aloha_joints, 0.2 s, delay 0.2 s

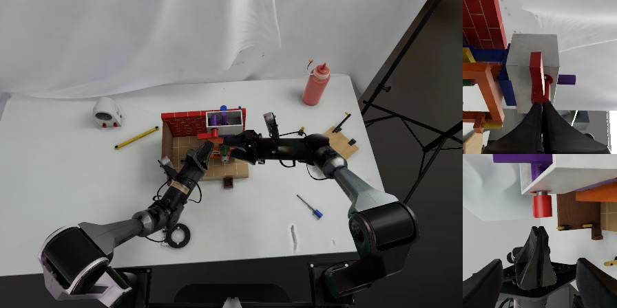R joints 16 100 -60 90 62 -32, 337 -15 249, 18 95 -27, -3 -26 -96, 61. L joints -41 95 -31 -14 -59 -85, 351 51 231, 87 -50 -1, 2 1 100, 0. Camera -7 -10 940, 42 0 -91, -3 -100 -1
[-0.722, 1.664, -0.541, -0.251, -1.025, -1.479, 0.00, 0.283, 1.745, -1.055, 1.572, 1.078, -0.555, 0.61]

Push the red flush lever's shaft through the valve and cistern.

[-0.759, 1.704, -0.608, -0.302, -0.997, -1.438, 0.00, 0.283, 1.745, -1.055, 1.572, 1.078, -0.555, 0.62]
